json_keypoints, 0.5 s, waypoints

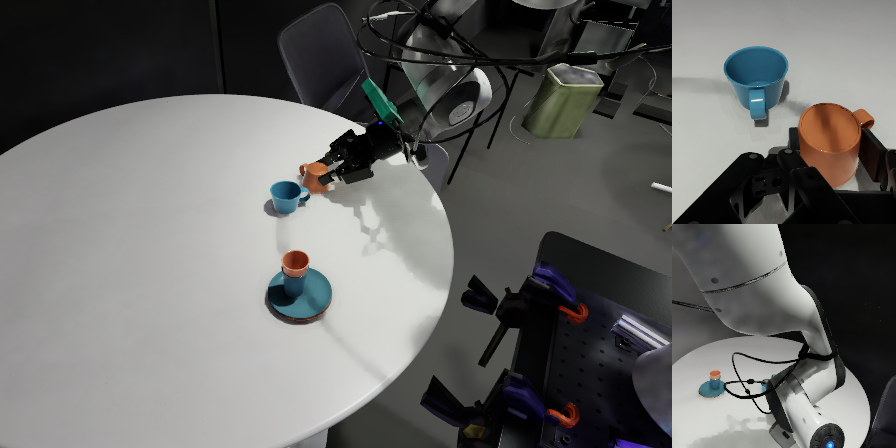R 636 -179 35, 66 55 -52, 64 -77 0, 48. Camera 338 429 519, 28 -68 -68, -88 -46 10
{"arm": {"points": [557.4, -244.7, 96.8, 614.3, -152.6, 35.0, 657.8, -204.8, 34.7]}}

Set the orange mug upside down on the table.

{"arm": {"points": [557.5, -247.3, 94.5, 617.6, -159.3, 32.1, 654.8, -204.1, 31.9]}}
